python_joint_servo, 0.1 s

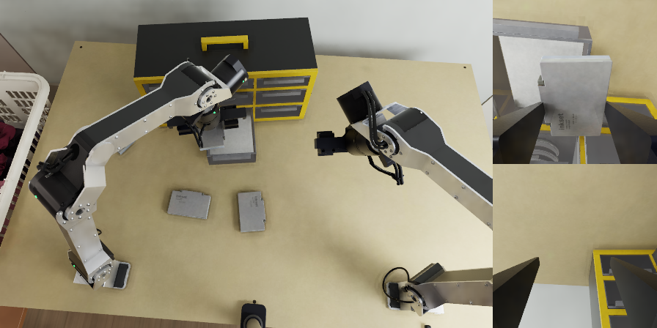R joints 37 86 73 -53 10 26, 301 -170 146, 42 6 -91, -14 99 0, 77. L joints -35 108 93 -64 -12 -50, 334 134 117, 27 6 -96, -22 98 0, 59. Camera -45 22 794, 40 3 -92, 7 -100 0
right.servo_j([0.645, 1.503, 1.269, -0.928, 0.182, 0.456])
right.gripper.move(0.077)
left.servo_j([-0.619, 1.885, 1.619, -1.121, -0.208, -0.869])
left.gripper.move(0.059)

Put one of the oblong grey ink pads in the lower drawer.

left.servo_j([-0.657, 1.988, 1.697, -1.099, -0.196, -0.832])
left.gripper.move(0.053)
